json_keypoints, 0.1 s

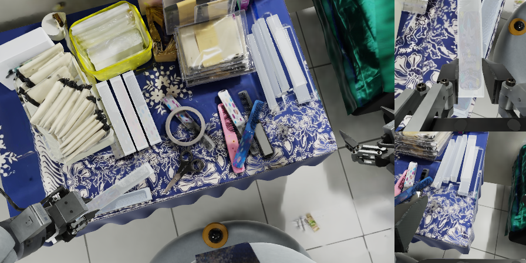R 290 -333 190, 76 23 -61, 27 -96 -2, 98. L 261 248 64, 18 -51 -84, -93 -36 1, 27. Camera 157 37 1153, 19 -5 -98, -24 -97 0
{"right": {"points": [198.4, -360.2, 262.9, 273.7, -275.9, 191.1, 305.5, -389.9, 188.4]}, "left": {"points": [238.9, 308.5, 164.8, 239.0, 239.4, 63.9, 282.8, 256.1, 63.4]}}

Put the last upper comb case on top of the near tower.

{"left": {"points": [244.8, 328.7, 164.3, 251.3, 264.7, 62.6, 270.6, 269.9, 62.4]}}
